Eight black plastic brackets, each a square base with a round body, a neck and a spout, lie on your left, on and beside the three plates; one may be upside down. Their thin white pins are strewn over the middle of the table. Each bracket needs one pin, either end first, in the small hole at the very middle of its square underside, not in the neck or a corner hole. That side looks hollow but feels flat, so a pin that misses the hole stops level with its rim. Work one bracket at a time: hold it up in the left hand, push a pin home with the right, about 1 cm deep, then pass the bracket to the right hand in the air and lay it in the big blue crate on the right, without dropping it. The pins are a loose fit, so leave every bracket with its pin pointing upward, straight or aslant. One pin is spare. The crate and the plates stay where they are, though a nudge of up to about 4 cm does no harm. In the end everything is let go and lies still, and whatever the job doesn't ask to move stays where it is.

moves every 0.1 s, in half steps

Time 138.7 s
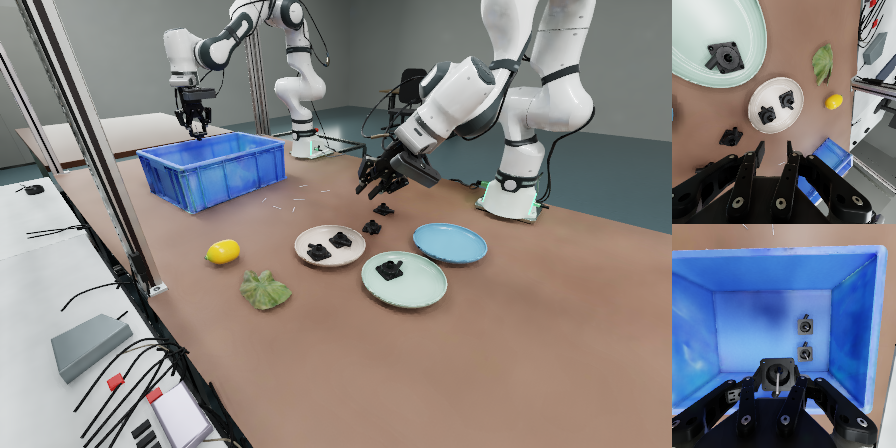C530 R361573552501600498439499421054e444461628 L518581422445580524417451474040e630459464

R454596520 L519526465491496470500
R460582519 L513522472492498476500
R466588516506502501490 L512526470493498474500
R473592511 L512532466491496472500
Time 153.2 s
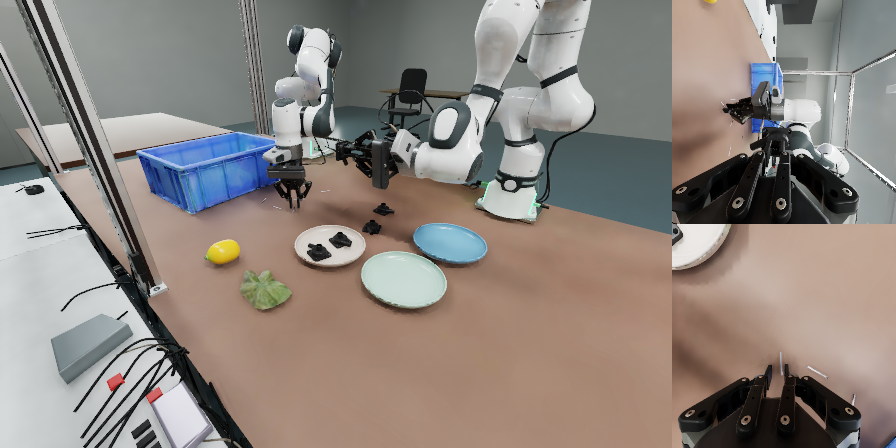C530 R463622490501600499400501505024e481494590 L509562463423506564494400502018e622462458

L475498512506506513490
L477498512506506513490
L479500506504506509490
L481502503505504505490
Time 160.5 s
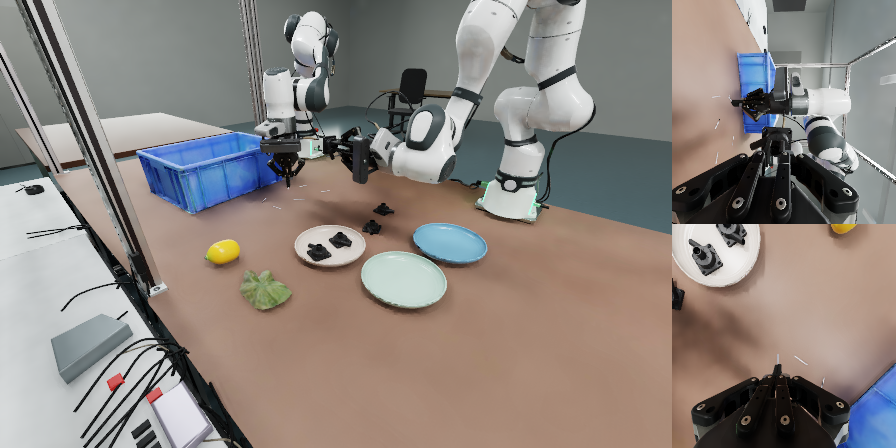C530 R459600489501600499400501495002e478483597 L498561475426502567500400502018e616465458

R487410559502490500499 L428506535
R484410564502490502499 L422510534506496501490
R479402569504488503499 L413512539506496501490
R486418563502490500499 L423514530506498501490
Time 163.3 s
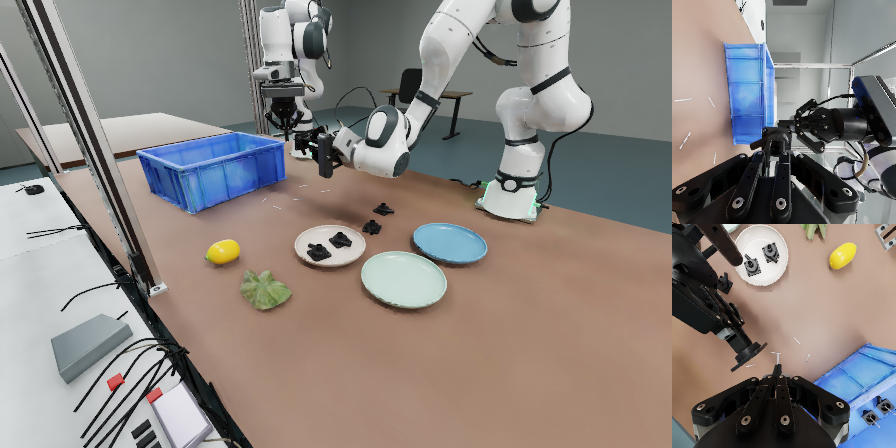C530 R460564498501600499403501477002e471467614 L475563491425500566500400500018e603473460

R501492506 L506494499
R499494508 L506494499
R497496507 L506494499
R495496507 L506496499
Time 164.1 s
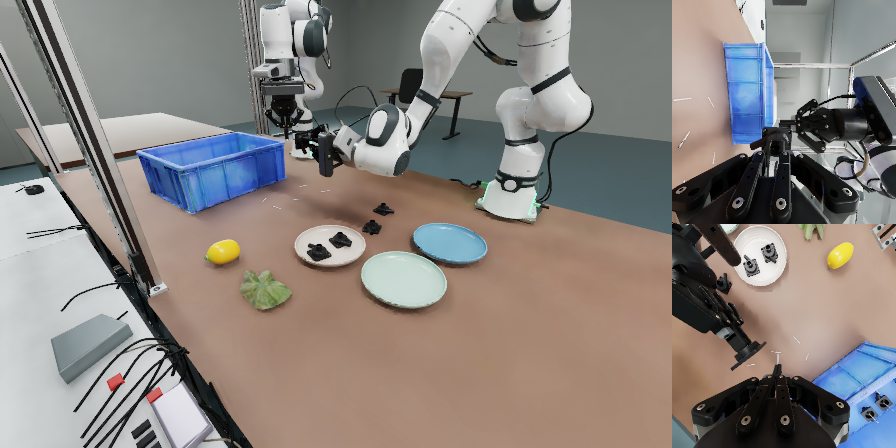C530 R459562498500600500402500478002e471467615 L476562491425500566500400499018e604472460

R502504502 L504500499
hold
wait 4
R508500499
R518500499
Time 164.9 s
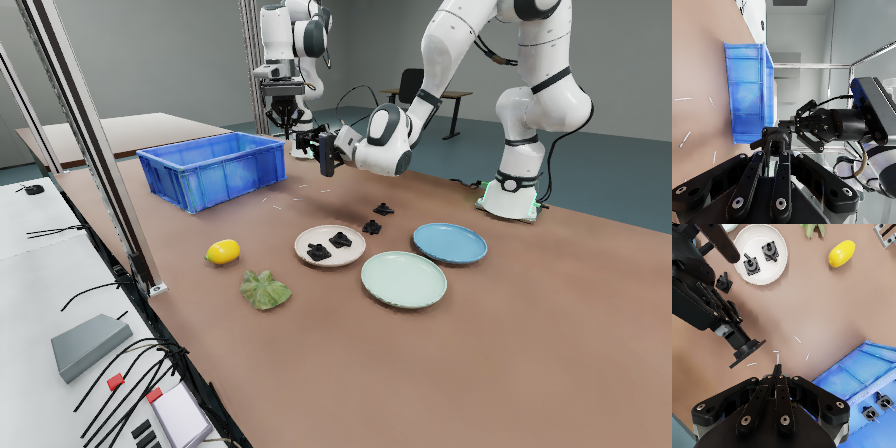C530 R460563499501600500402501478002e471467615 L476562491425500566500400500018e604472460

R530502502498502500499
R536502503
R536502503
R534502502
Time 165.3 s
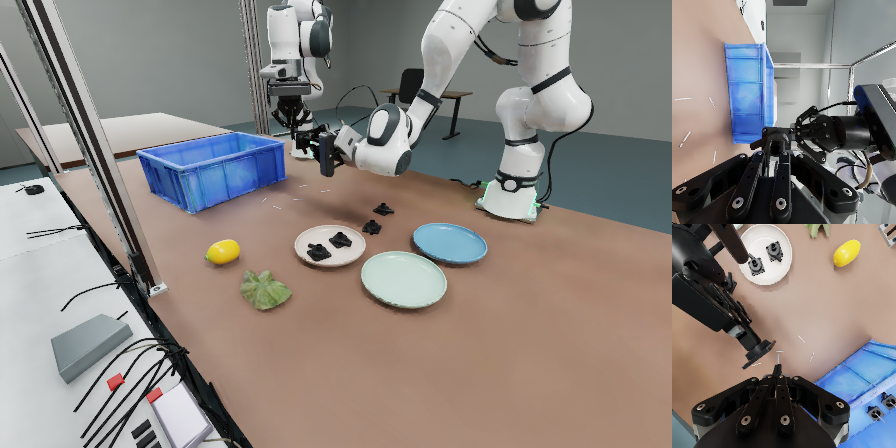C530 R465563500501600500402501479002e472466616 L476562491425500566500400500018e604472460

R528502501
R523502498
R517502497
R513502496
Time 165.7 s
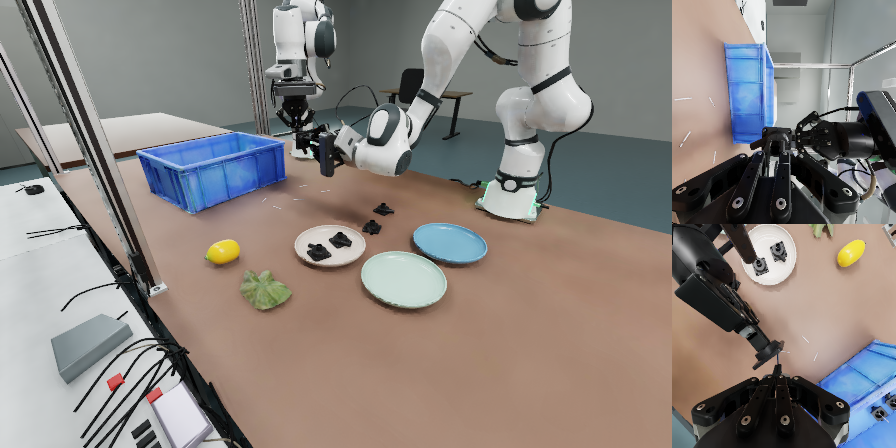C530 R468563500501600500402501479002e473466617 L476562491425500566500400500018e604472460

R507502497
R505502497
R503502496
R503500496
R503500496
R503500496
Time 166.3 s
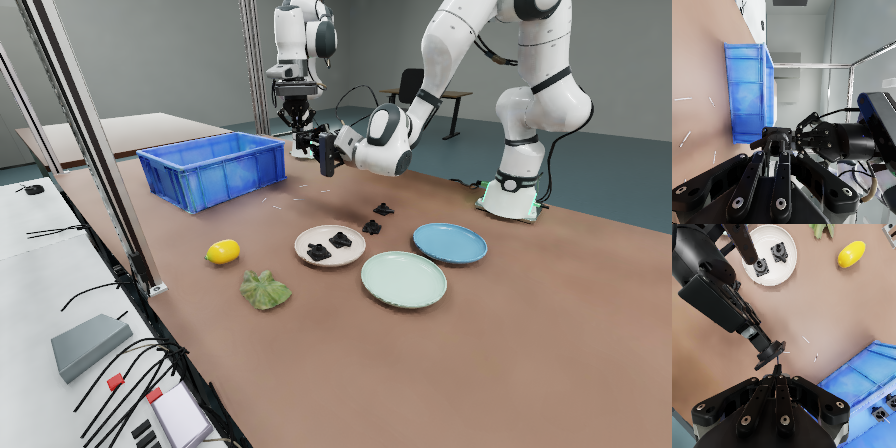C530 R469563500501600499402500479002e473466617 L476562491425500566500400500018e604472460

hold
hold
hold
hold
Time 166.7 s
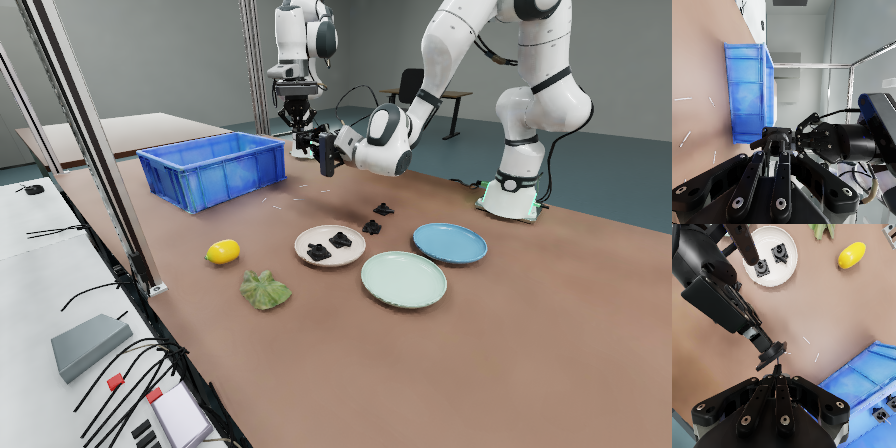C530 R469563500501600499402500479002e473466617 L476562491425500566500400500018e604472460

R498500500500490500499
R498500500500478500499
R500500500500466500499
R500500498500458500499
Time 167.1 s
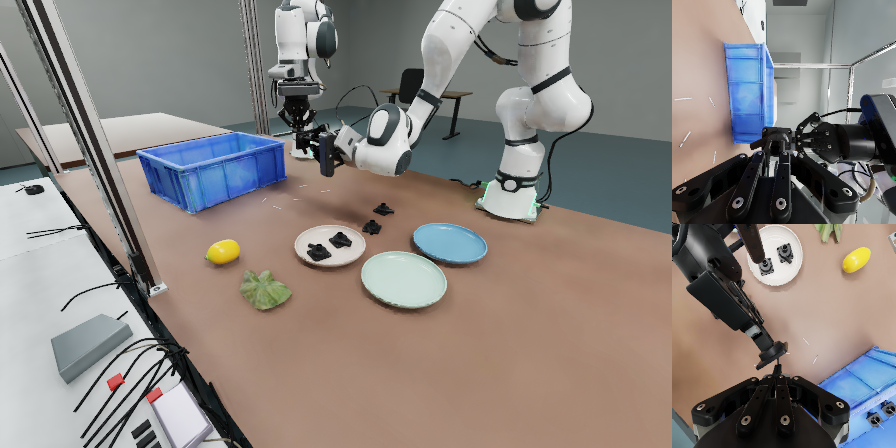C530 R469563500500600499404500470002e472466617 L476562491425500566500400500018e604472460

R498500498500456500499
R500500498500454500499
R500500498500454498499
R502500498500454498499
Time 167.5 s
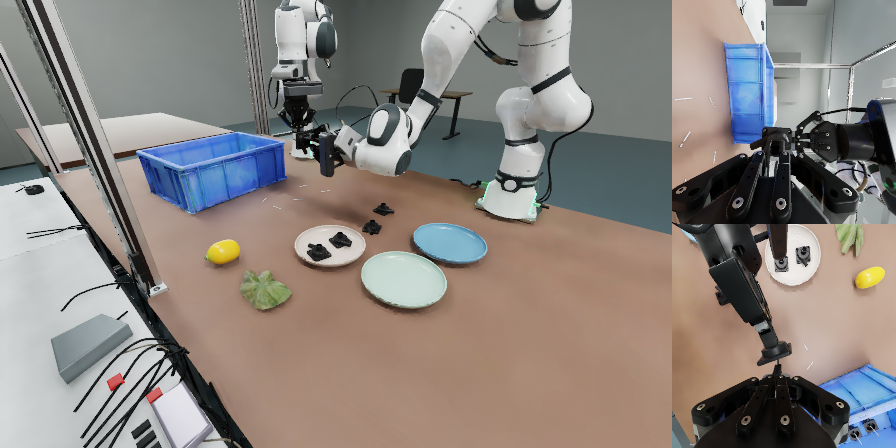C530 R469563500500600499411500454002e472466617 L476562491425500566500400500018e604472460

R502500498500454498499
R502500498500454500499
R501500496500462500499
R499502492500470498499
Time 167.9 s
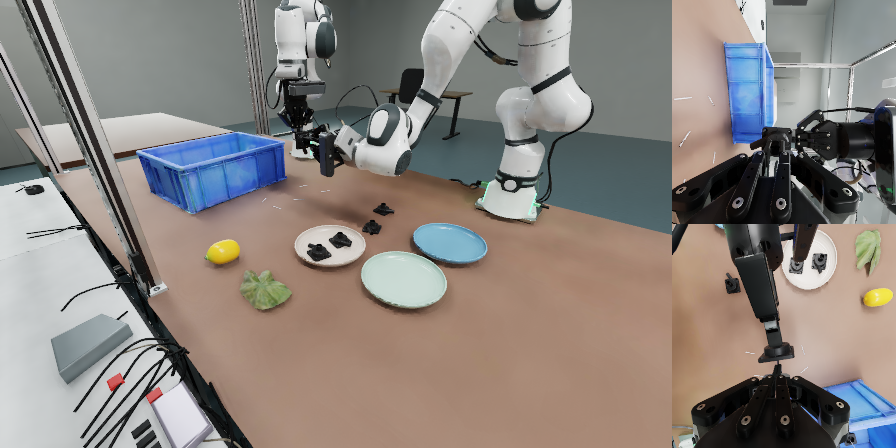C530 R468563500500600499423499436002e471466617 L476562491425500566500400499018e604472460

R498502489500476498499
R496502487500480498499
R497502485502480498499
R497502483502482498499
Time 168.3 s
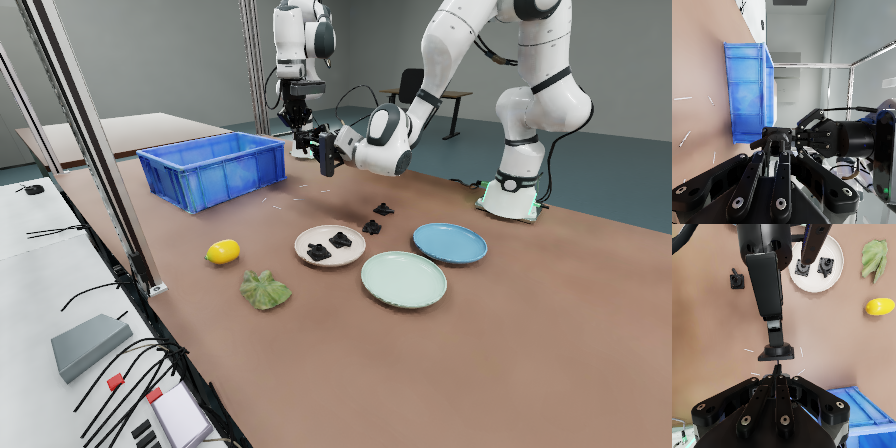C530 R468563499500600499428499430002e471466617 L476562491425500566500400499018e604472460

R501502482502486498499
R503504482502490498499
R508504481502492500499
R510504481502494500499
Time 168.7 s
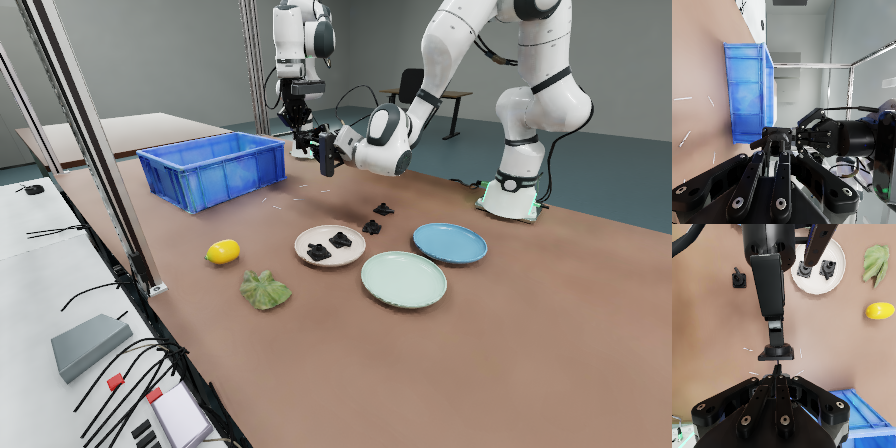C530 R468563499501600498431499428002e470466617 L476562491425500566500400499018e604472460

R510504479502494500499
R512504478502494500499
R512504478502494500499
R512504480502494498499
R512506482502494498499
R509506483502494498499
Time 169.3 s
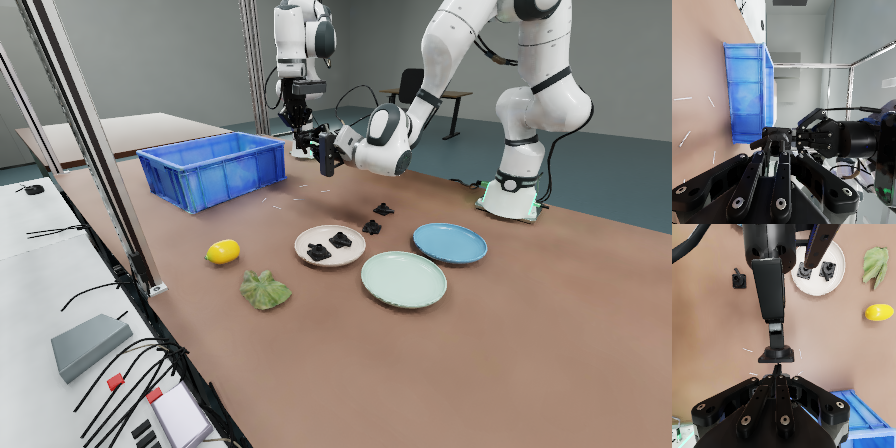C530 R468562498501600498431499427002e471466616 L476562491425500566500400499018e604472460

R509506483
R509506483
R509506485
R506506489
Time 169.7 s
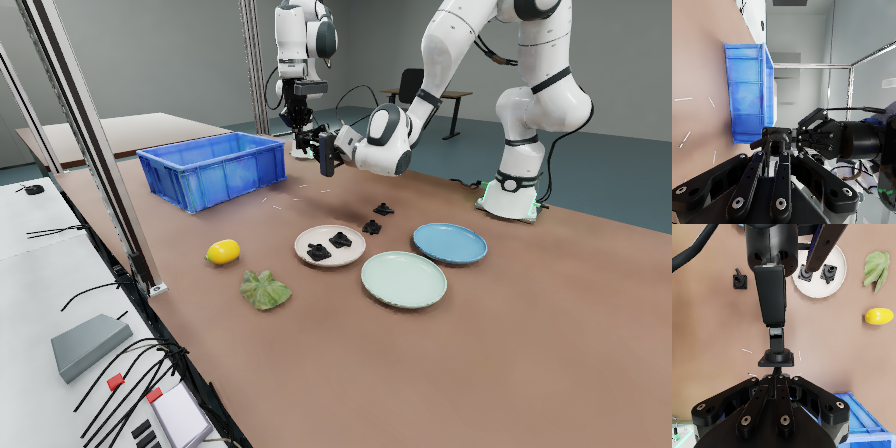C530 R469563497500600498433499426002e472467615 L476562490425500566500400500018e604472460

R503504494
R502502498 L499500504
L499500506
L499498508
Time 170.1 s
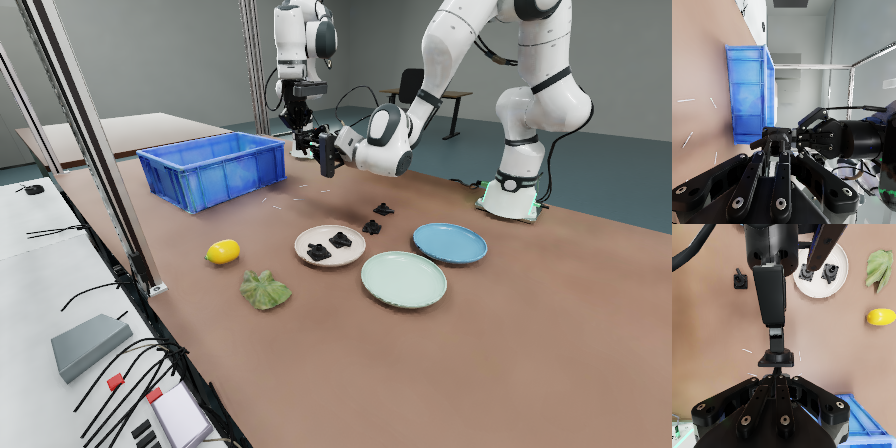C530 R469563496501600499433500425002e472468613 L476562490424500566499400500018e604472460

L499498508
L499498508
L499498508
L499498508
L499498508
L499498508
L499498506
R502500498500500500540 L499498506
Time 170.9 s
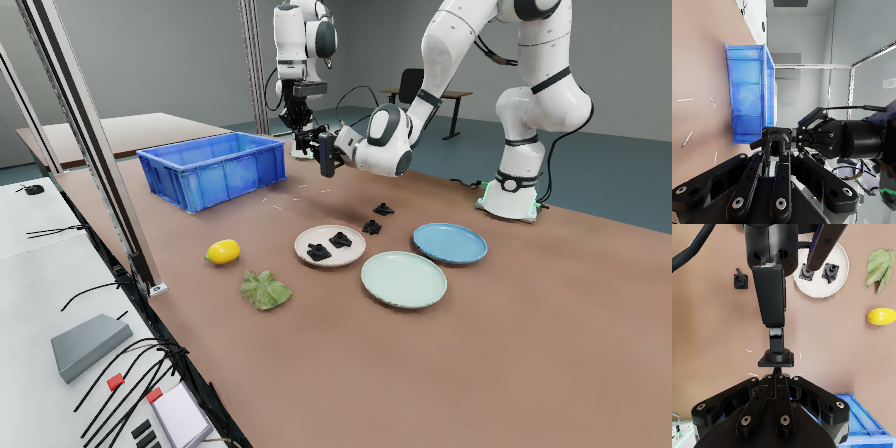C530 R469563496501600500433501426002e472468613 L476562490425500566499400500018e604472460

R502500498500500500540 L499498506
R502500498500500500540 L499498504
R496500499500500502540 L499504494
R496500497498500502540 L499504492
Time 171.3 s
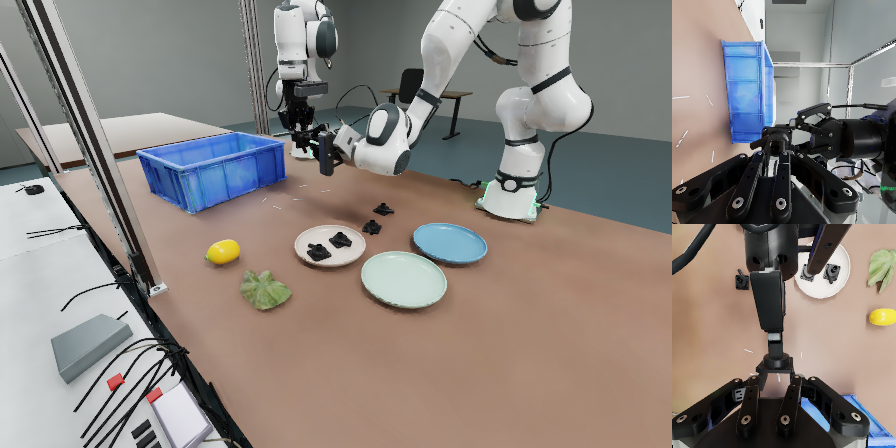C530 R470563497502600500433501426047e472468613 L476561492425499566500400499018e604472460

R496500497498500502540 L499506492
R496500497500500502529 L499506492
R496500499500500502516 L499506492
R496500501 L499506492
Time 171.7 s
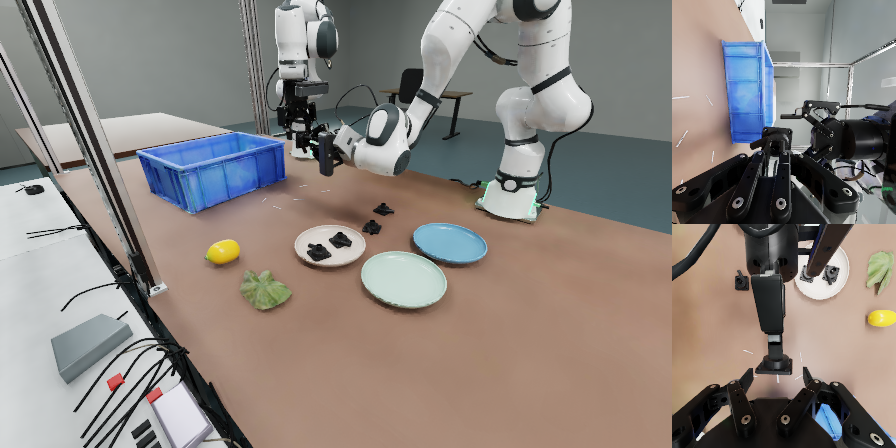C530 R470563496502600499433501425082e472468613 L476562492425499566500400499018e604472460

R494500501 L501504492
R494500501 L501502494
R494500501 L501502496
R494500501
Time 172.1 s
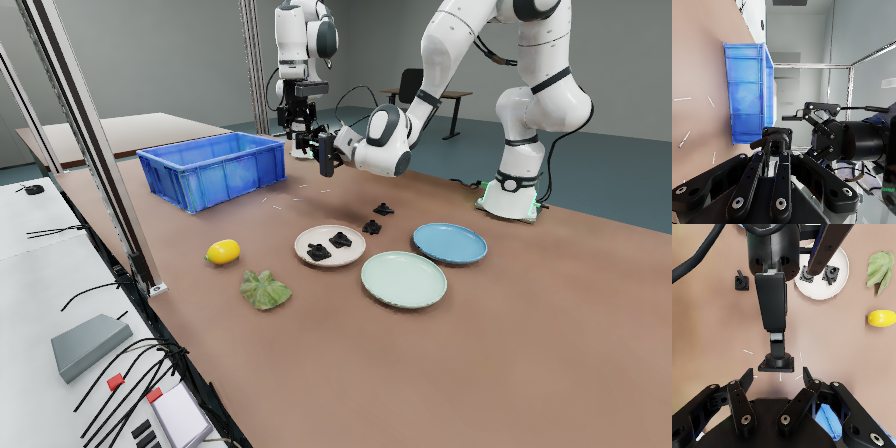C530 R470563496502600499433500425083e472468613 L476562491425500566500400499018e604472460

R494500501
R494500501
R494500501
R496496499495502495500 L502496498502500502490
R496494497490500488500 L503494496503500505490
R498486498480500478500 L501486494506500509490
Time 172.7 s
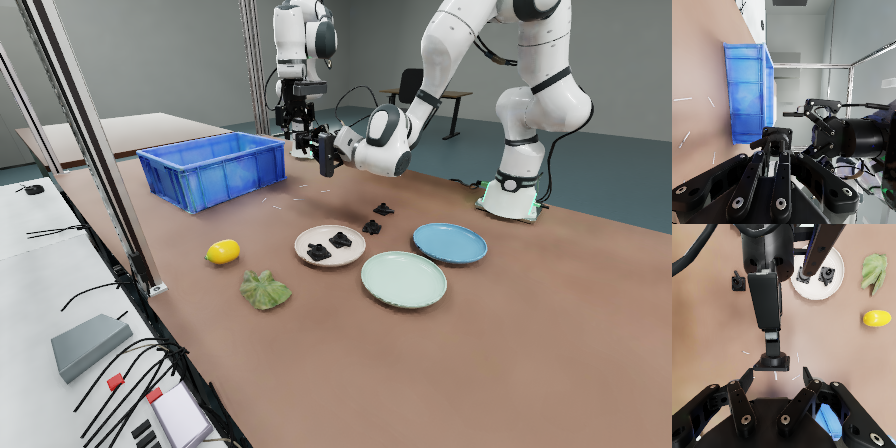C530 R469563494501600496433498426083e472468614 L476562491425499566500400499018e604472460

R506480503474498467500 L502480490510500514490
R513472508469496458500 L503474486513500517490
R516464513466494453500 L503472484517500517490
R517462515464494453500 L501472484517500517490
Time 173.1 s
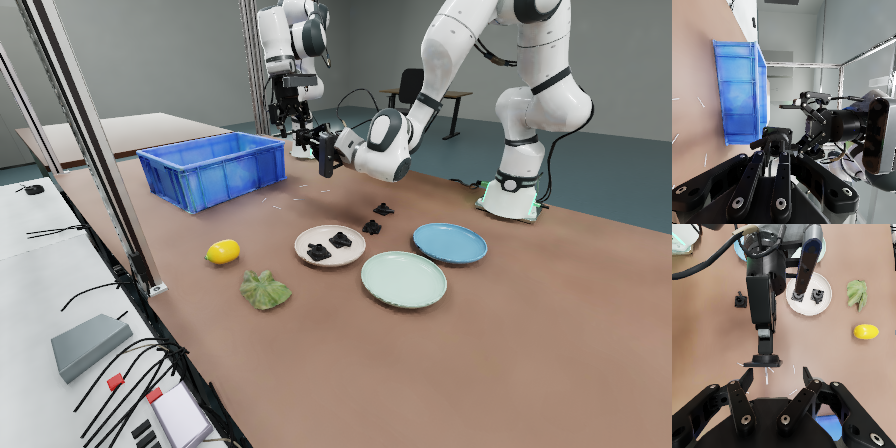C530 R467560491517597481433497425083e467464618 L477559490426491567506400494018e603473458

R519460516464494453500 L499472484517498517490
R522462514464494455500 L497472483517498519490
R522462510463494457500 L495470483517498519490
R523462508461496456500 L495468483519496520490
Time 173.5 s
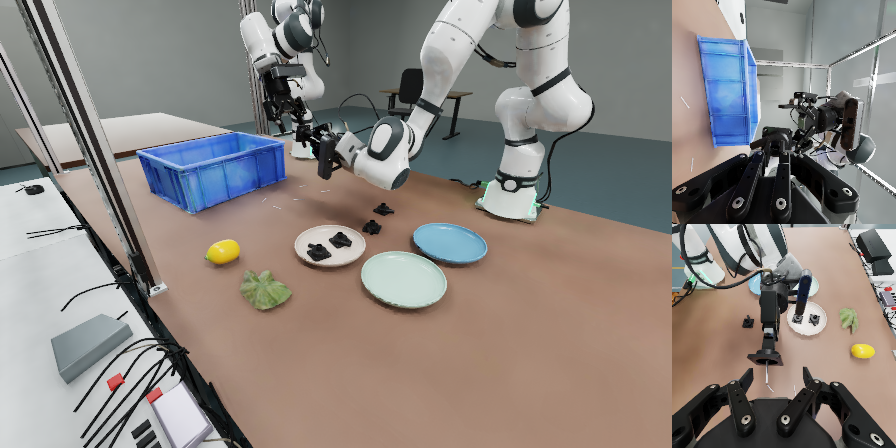C530 R468556490535588467435498424083e462461624 L477556488428483567513401489018e602475456

R523460506461496458500 L493468482519496518490
R522460504461496458500 L495468483519496518490
R520458502463498460500 L495466485519496518490
R518456499461498460500 L495466483519496520490
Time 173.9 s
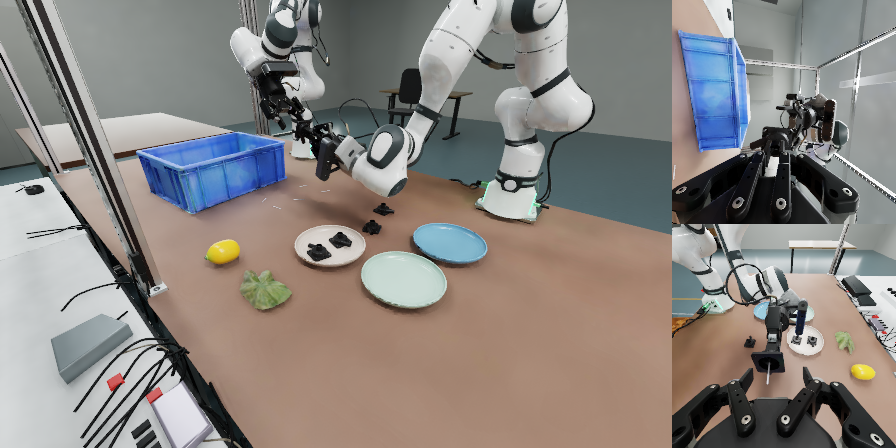C530 R469553488552572453435497424083e460460626 L477553486429473565520404482018e600478453

R520456500461498460500 L495466483519496520490
R522456504464496463500 L495468485517496517490
R522458504470496466500 L493470484515496515490
R519462506475496473500 L494474487514496513490
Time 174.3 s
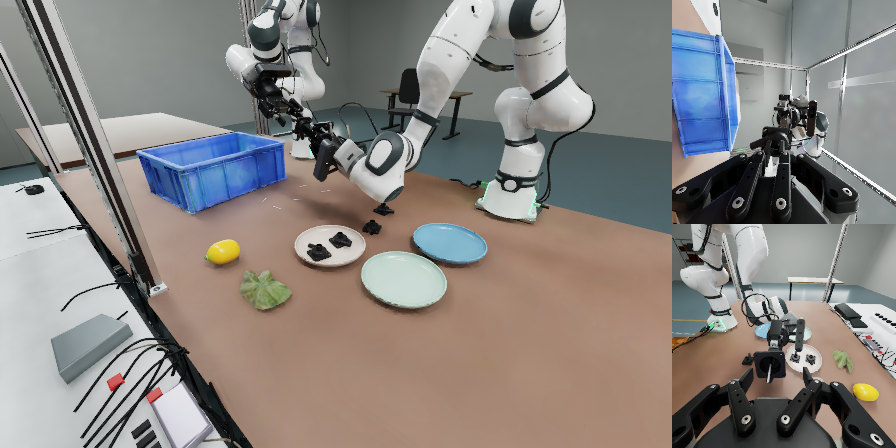C530 R470549487563552442435495424083e458460626 L477550485432464563527407476018e598481451

R518466503478496476500 L494476489512496510490
R518474501485498483500 L496480491511494508490
R516480501488498488500 L496482491509494508490
R519488495491500492500 L497484493507496505490
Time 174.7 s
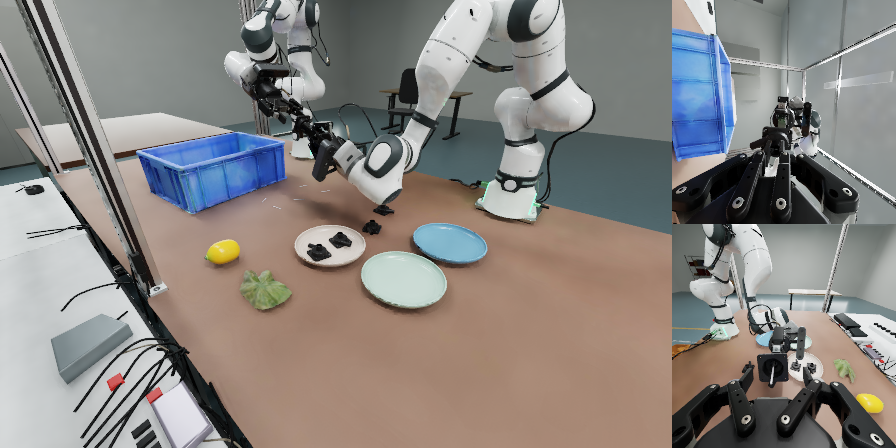C530 R471547487566545440435494424083e458460626 L477549484432461562529408474018e597482450

R523492494493500493500 L497484493507496505490
R524496490493500493500 L497484493507496505490
R525500488495500493500 L497486493507496505490
R523500486495500495500 L499490494506496503490
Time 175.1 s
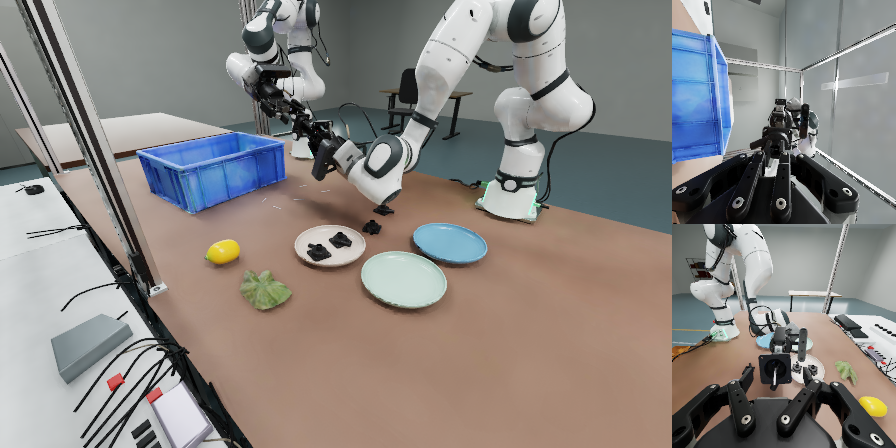C530 R473547486567544440435495424083e458460626 L477548484432459561531409472018e597482450

R521498486495500495500 L499494496
R517494485495500495500
R515490485495500495500
R513488486495500495500
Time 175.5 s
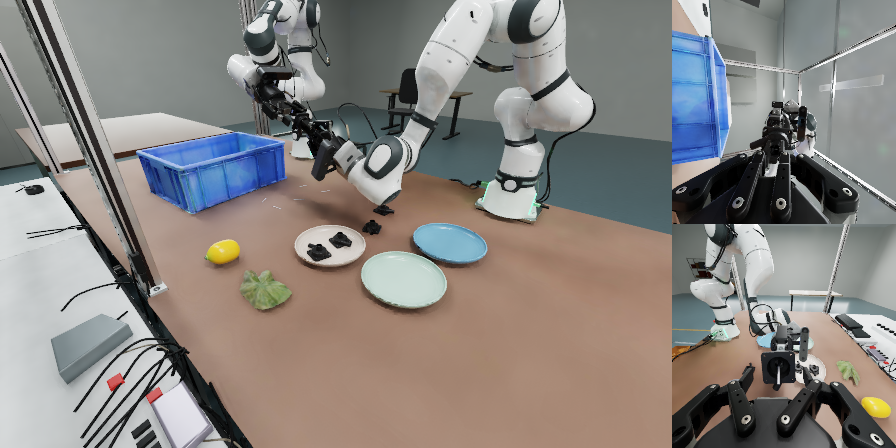C530 R474548486567544440435495424083e458461625 L477547483432457560532410471018e597482449

R512488488493500495500
R512488488495500495500
R512488488495500495500
R510490492494500497460
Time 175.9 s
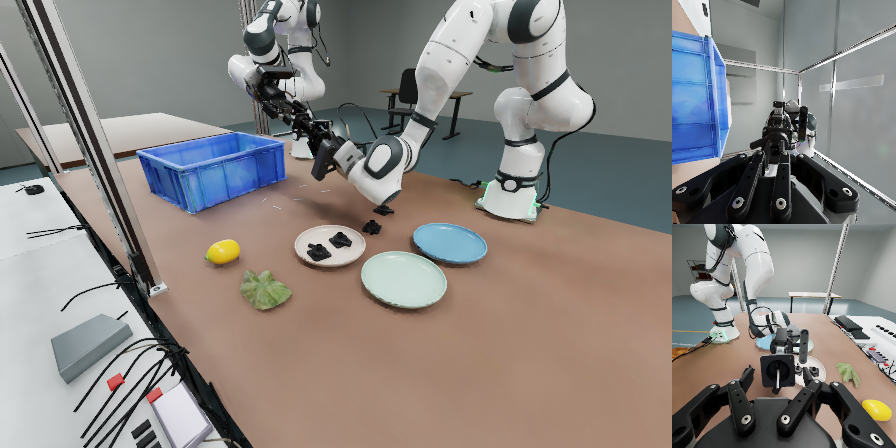C530 R475547485567542439435495424082e459461625 L476547483432457560532410471018e597482449

R505494493496500497460
R503498496498500500460
R500500500500500500460
R500500500500500500460
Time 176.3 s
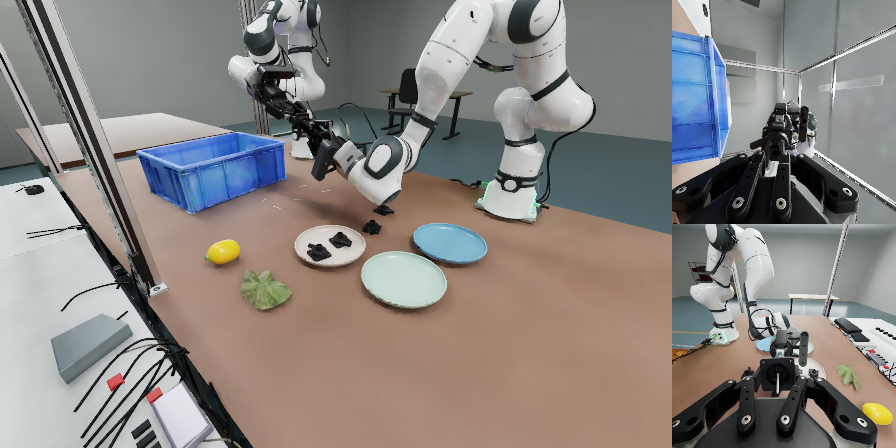C530 R475547484568541439435494424054e459461624 L476547483432457559532410471018e597482449

R500500500500500500460
R500500500500500500460
hold
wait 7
L502500502500500500523
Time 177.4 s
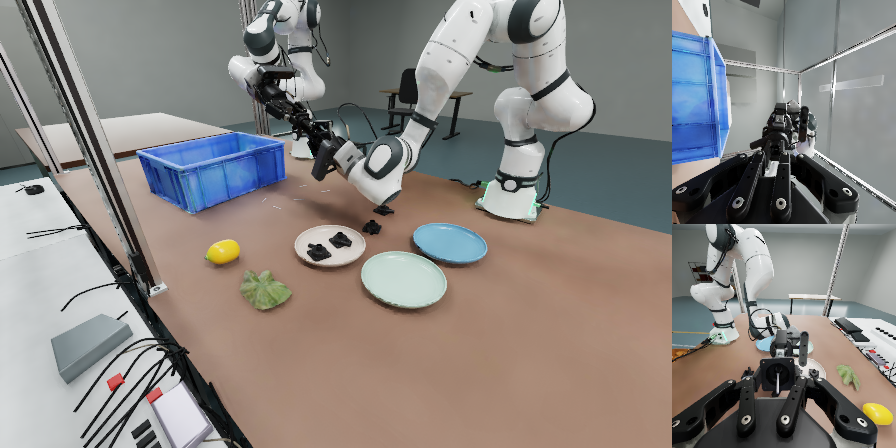C530 R476547484568541439435494424054e459461624 L477547483432457559532410471018e597482449

L502500502500500500523
L502500502500502500523
L502500500500500500514
hold
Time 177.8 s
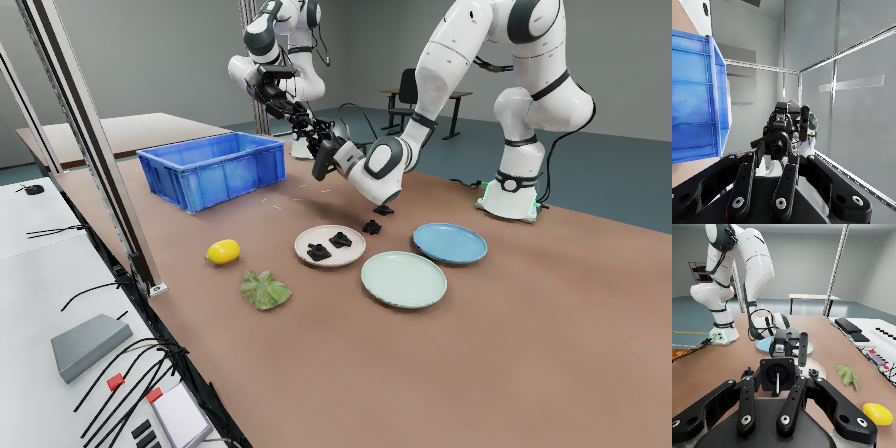C530 R476547484568541439435494424054e459461624 L477547484432457560532410471040e597482449

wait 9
R491500504 L508502491
R482502509 L513506486
R457506523505500505490 L530520471498500500500
R436510537508500510490 L545532457
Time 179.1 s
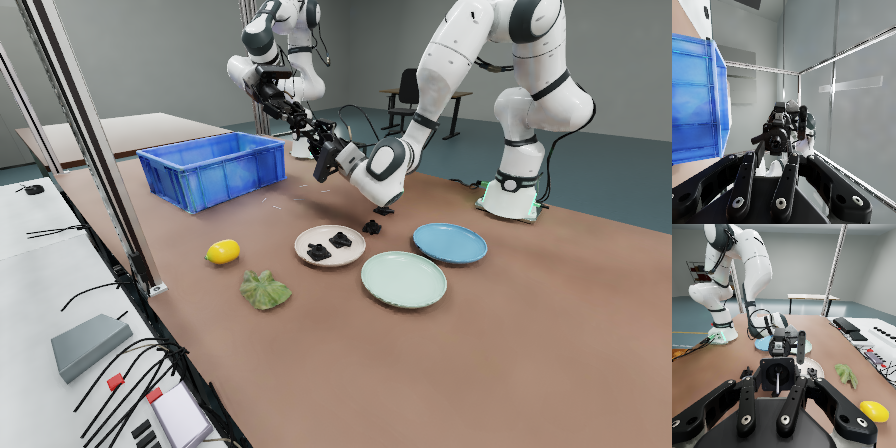C530 R473547484567542438435494425054e458461625 L478548481431457558532410472040e597482449

R419512552515498515490 L546536460485500495500
R413510563519498518490 L545534468475500491500
R413504571521498518490 L539528479467502490500
R417500574521500518490 L533526486462502487500
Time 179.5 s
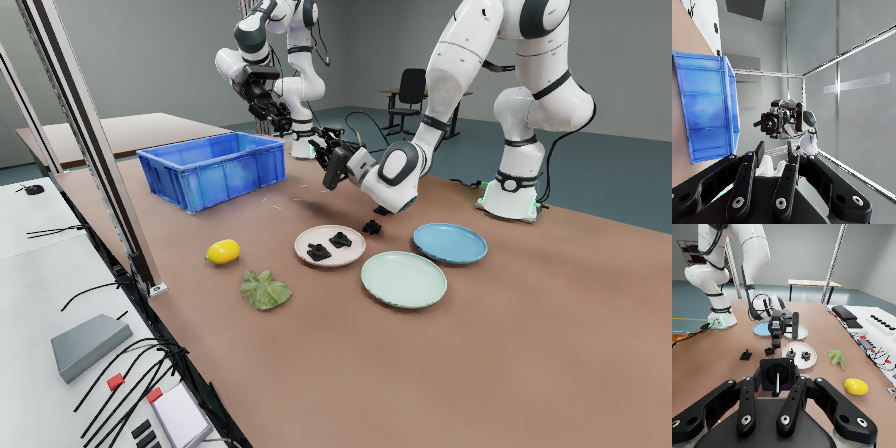C530 R459550490562553443436493424054e456460626 L483553474428464559531407480040e600480448

R419502574523500519490 L530526489460502486500
R419504574523500519490 L530528489460502484500
R440502560518500513490 L525524497470504488500
R440504558517502515490 L525528497470504488500
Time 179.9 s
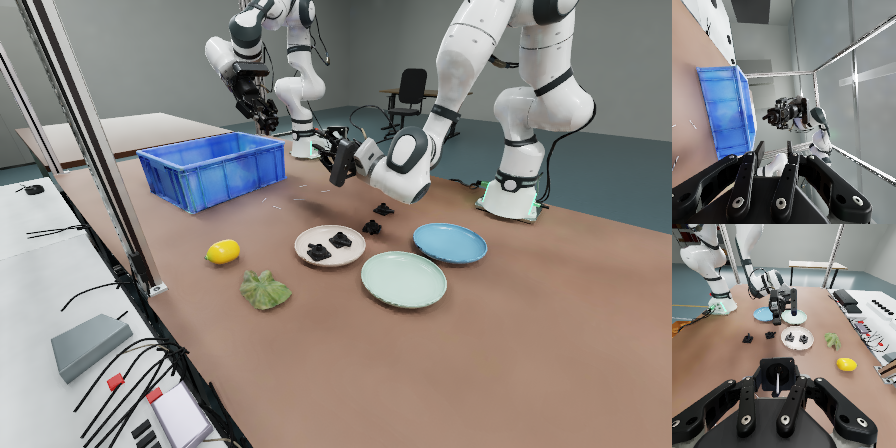C530 R447551496557563448436494423054e453459630 L486555471425477562526403496040e605474450

R436506561519500516490 L523532494466504488500
R426508568521500518490 L524538490462504487500
R441502556516502513490 L520530493470506488500
R438500558516502513490 L521528494468506488500
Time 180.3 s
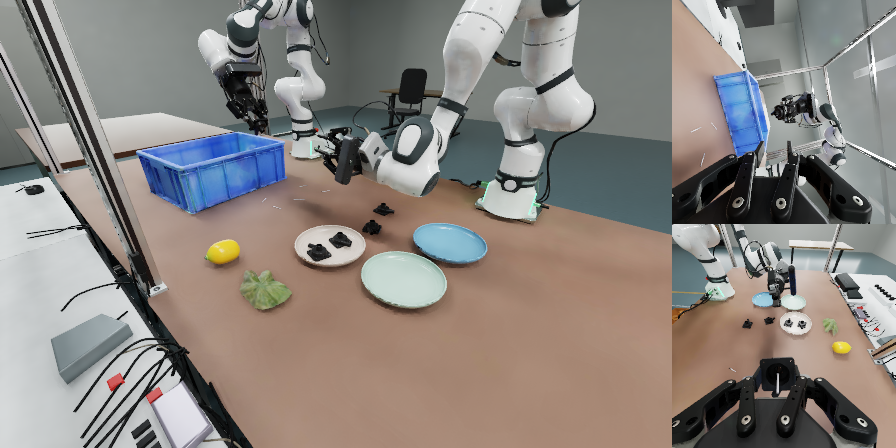C530 R437553502551572453437494423054e451458632 L488558468423489563521403509040e609471452

R436500561517500515490 L522532492466508488500
R426504568521500518490 L523538488462508485500
R443498556518500513490 L518530491470506488500
R441496556518500513490 L518530491468506488500
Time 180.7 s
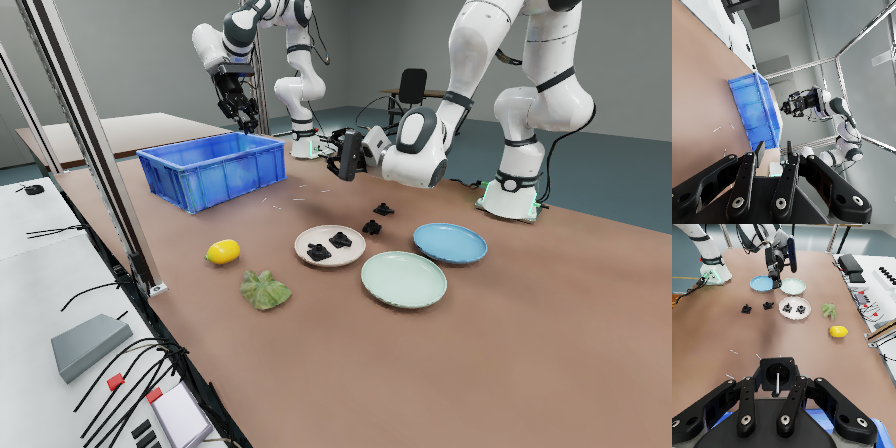C530 R427555508544579458437494423054e450458634 L490561465423500564517404521040e612469454

R434498557519500516490 L520532491466508488500
R424500561521500518490 L523536488462508485500
R440496550518500513490 L518528489470508488500
R436496551518500513490 L521528488470508488500
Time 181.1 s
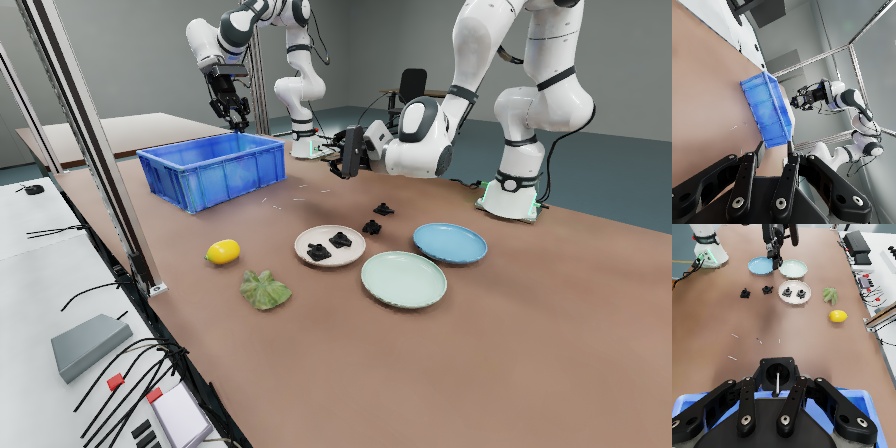C530 R416556515537586465438495422054e449458635 L492564463424514564512407535040e615466456

R431498552519502516490 L523532486466510488500
R420502558523502520490 L526538482462510487500
R436500547517502515490 L521530488470510488500
R434502549519502516490 L523528488470510488500
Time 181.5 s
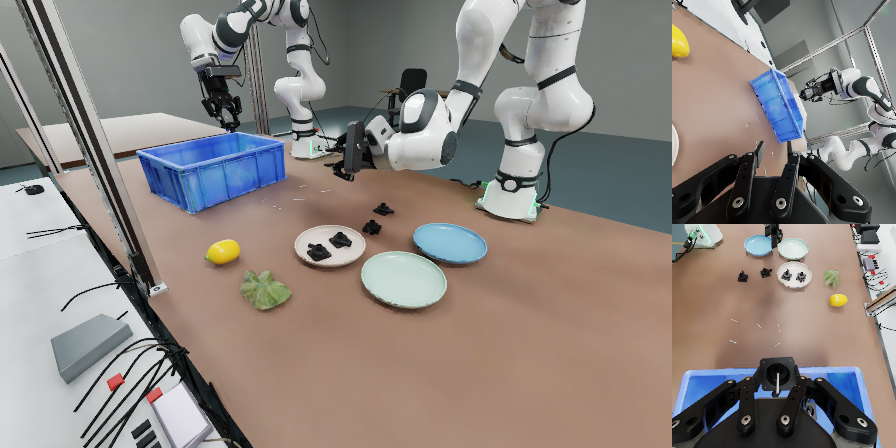C530 R407557521530591471438496422054e448458636 L495567460427526563509412547040e617465458

R428506550521502518490 L525530486466510488500
R414508555523502520490 L528534483462510485500
R429508544519502518490 L523526488470510488500
R429518544521502518490 L525524488470510488500
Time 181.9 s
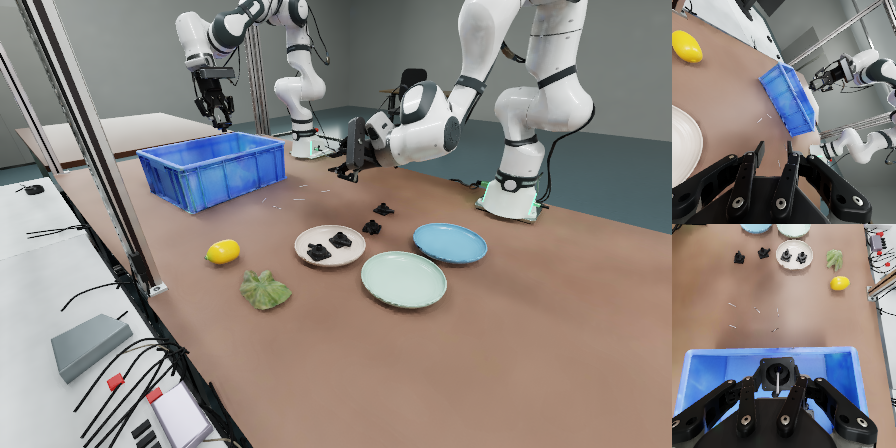C530 R398558526524594477438496421054e447458636 L497571458429536561507418557040e619463460

R424530545523502520490 L527528487468512488500
R417540550526502523490 L532532484464512485500
R431532540521502518490 L523524486470510488500
R435544535521502520490 L525522486470510486500
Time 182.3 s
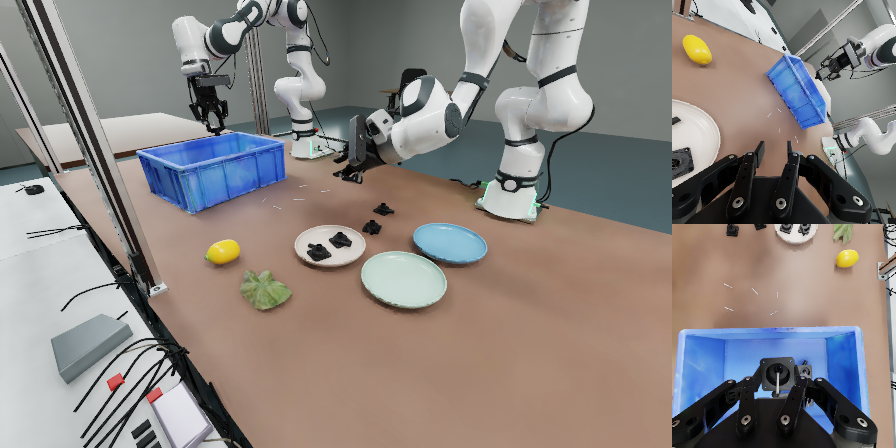C530 R388563532516598486438498421054e447459632 L501574457434549557505427568040e621462462

R437554533522502522490 L527524487468512486500
R433566534523502527490 L532528484466514484500
R442554526520502522490 L525520486474510487500
R449564523515502519490 L525518488474510485500
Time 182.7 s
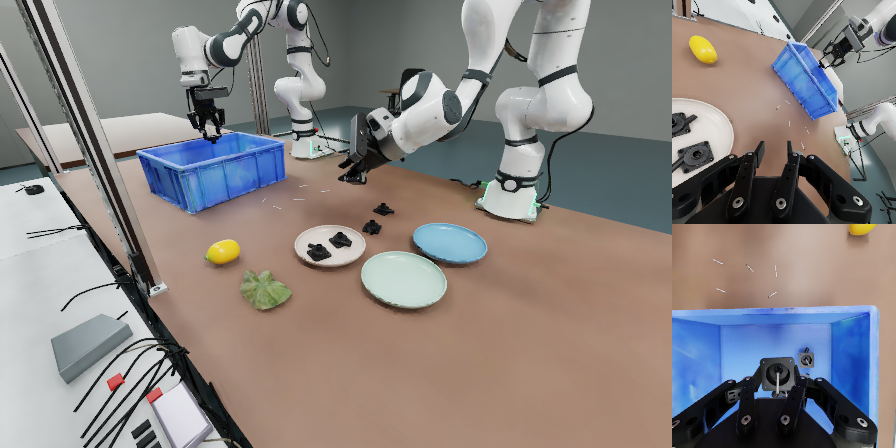C530 R382572536508600495439501421054e448461625 L505578455439559554506436577040e623461464

R456572520511502516490 L527520487470510484500
R453582522509502516490 L529522487467512482500
R464566520508500512490 L522514490474508485500
R475574516505500507490 L524514490474510485500
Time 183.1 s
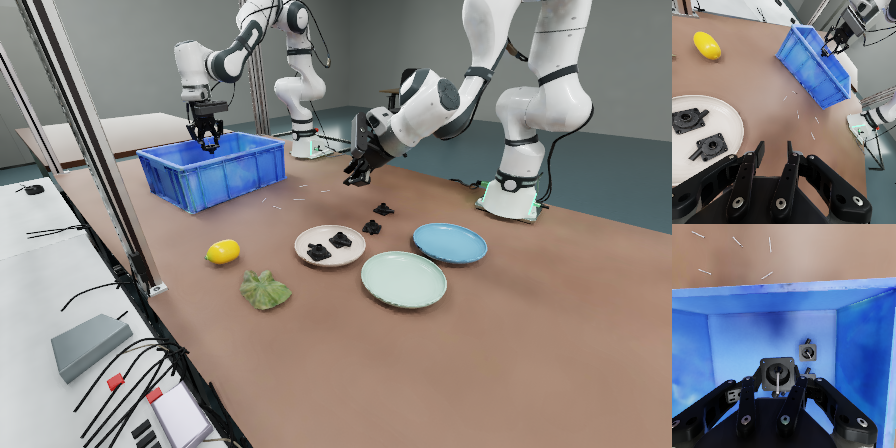C530 R377583538502600500437501422054e449464618 L509581455446568549507446584040e625460466

R484580509 L527516489470512484500
R487590506 L531520487467514482500
R489598506 L534522490463516479500
R489602506 L538522491459518478500
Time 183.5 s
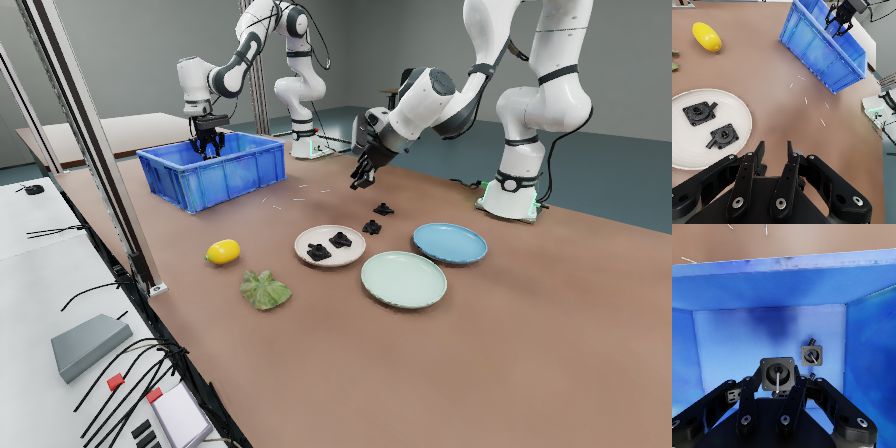C530 R376596539502600500437501422054e448468611 L515585454456579542509458590040e626459467

R491578504 L530516493467514482500
R491566504 L530516493465516481500
R493556503 L534520492463518479500
R494544501 L538526491458522476500
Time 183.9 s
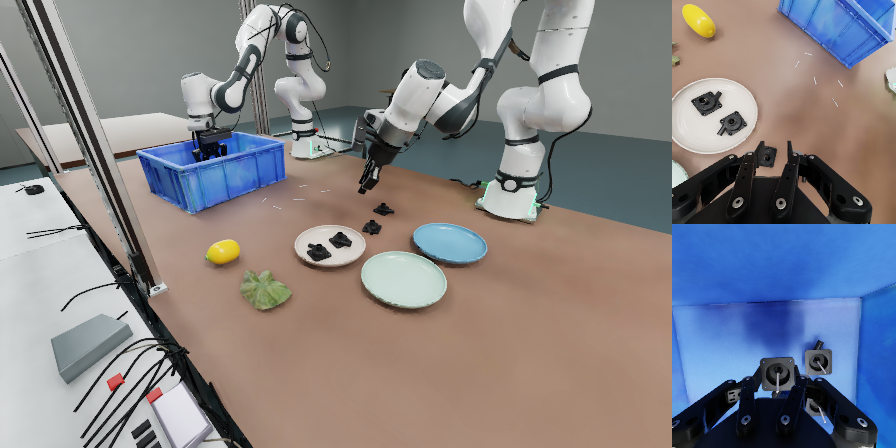C530 R376606539502600501437502422054e448473605 L520589453466588533514469594040e628458469

R494536501 L538530493456524475500
R492530501 L534532494458526474500
R492528501 L530534493458526474500
R492526501 L524536492460526474500
